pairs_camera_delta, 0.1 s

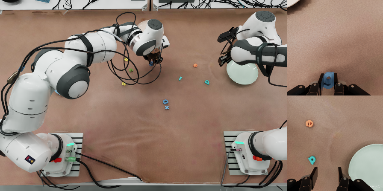R 459 -186 976, 0 32 95, 91 -40 13, 44. L 53 -212 1108, 2 31 95, 91 39 -14, 23. Camera 1027, -1 -32 -95

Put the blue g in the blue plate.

R: position x=+0 y=+0 z=+0 rotation rx=+0.1 ry=+0.0 rz=+0.0 grip=-1 | L: position x=-60 y=-4 z=-55 rotation rx=+0.5 ry=-1.0 rz=-0.2 grip=-23
